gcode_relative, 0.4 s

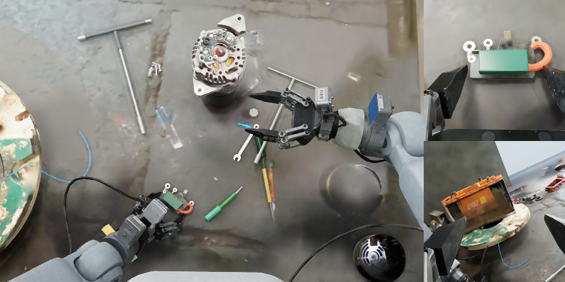R 409 -69 388, 13 99 4, 92 -11 -37, 79. L 282 100 12, 52 -43 -74, -64 -77 -1, 74. Camera 107 -3 1456, 22 0 -97, 2 -100 0

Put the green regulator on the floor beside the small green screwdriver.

T1 G91 G1 X0.0 Y0.0 Z0.0 A0.0 B0.0 C0.0 S80.1
T2 G91 G1 X0.5 Y-1.4 Z0.8 A0.0 B-0.2 C0.0 S39.6
